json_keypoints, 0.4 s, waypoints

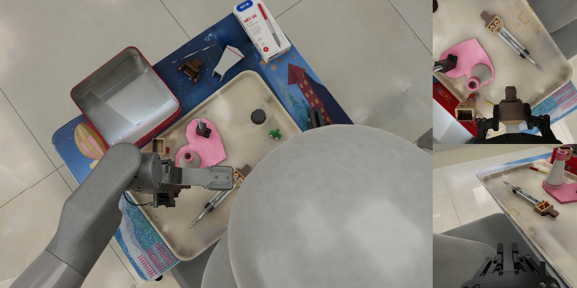R 33 -116 46, 41 84 -34, 90 -44 0, 12. L 233 93 149, -10 -15 -98, -82 57 0, 36. Camera 107 74 1241, 13 -9 -99, -59 -81 0
{"right": {"points": [-16.4, -217.2, 86.9, 18.7, -108.8, 46.0, 47.8, -123.0, 46.1]}, "left": {"points": [245.5, 110.9, 266.6, 210.3, 109.1, 148.6, 256.4, 77.4, 148.5]}}

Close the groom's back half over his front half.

{"right": {"points": [-16.4, -217.3, 86.8, 18.9, -109.0, 45.9, 47.3, -122.8, 46.0]}, "left": {"points": [207.9, 49.4, 259.8, 178.9, 34.0, 141.7, 226.5, 18.6, 142.6]}}
